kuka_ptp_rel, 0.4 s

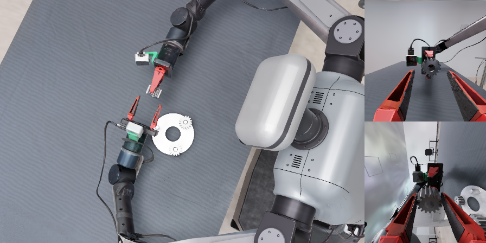R joints 11 141 -85 91 -32 -32, 422 -26 179, 2 100 0, 0 0 -100, 42. L joints -6 150 -99 -106 50 138, 426 15 170, -1 -97 26, -100 1 0, 59. Camera 237 226 1376, 6 -16 -98, -93 -37 0

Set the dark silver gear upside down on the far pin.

R: GRIP(0.0)
L: PTP_REL {A1 -0.27, A2 1.46, A3 0.69, A4 -0.54, A5 -2.09, A6 0.53}
L: GRIP(59.5)
